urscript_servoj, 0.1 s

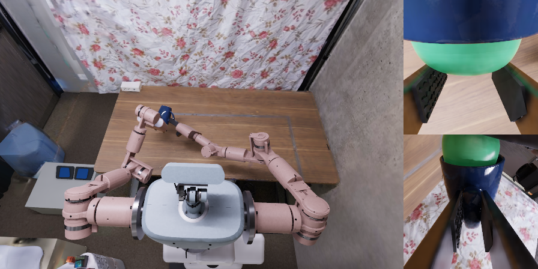R joints -28 106 -14 -45 -63 24 17, 610 170 172, 61 79 -8, -40 40 83, 16. L joints -127 -104 112 -90 0 110 -9, 579 246 123, 32 -11 -94, -31 -95 1, 45. Camera -176 -22 1248, 54 1 -84, 4 -100 1
servoj([-0.4876, 1.8488, -0.2525, -0.7918, -1.0972, 0.4128, 0.2966]) # right
rq_move(206) # right
servoj([-2.2186, -1.8220, 1.9565, -1.5693, 0.0021, 1.9136, -0.1491]) # left
rq_move(116) # left

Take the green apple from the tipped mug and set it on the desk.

servoj([-0.4908, 1.8172, -0.1518, -0.8120, -1.0712, 0.3156, 0.2800]) # right
rq_move(255) # right
rq_move(115) # left
